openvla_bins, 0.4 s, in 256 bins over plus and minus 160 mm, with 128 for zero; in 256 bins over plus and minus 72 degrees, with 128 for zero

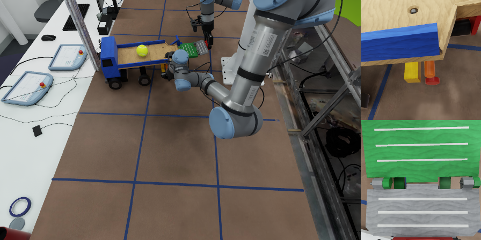R 179 -488 1362, 12 56 82, -20 -80 57, 77. L -70 -257 1322, -23 18 96, 97 -5 24, 0. Camera 998, 0 -57 -82

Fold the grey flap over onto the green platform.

118 119 113 132 144 116 107 128 128 128 128 128 128 0
